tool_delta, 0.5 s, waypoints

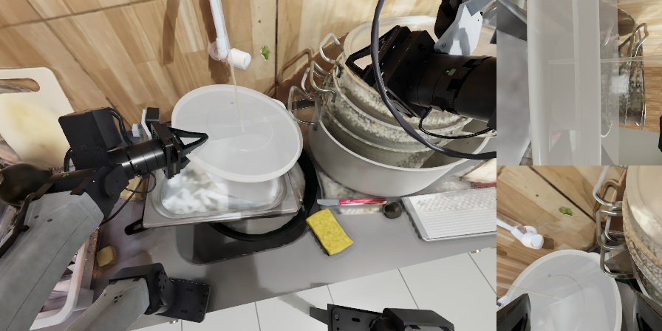R 166 234 299, -36 44 82, 77 64 -1, 69. L -131 361 284, 75 34 56, 32 -94 13, 12. Camera 716, -7 86 51, 100 9 0

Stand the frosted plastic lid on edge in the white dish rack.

R500500500500500500501 L555570400555555492488
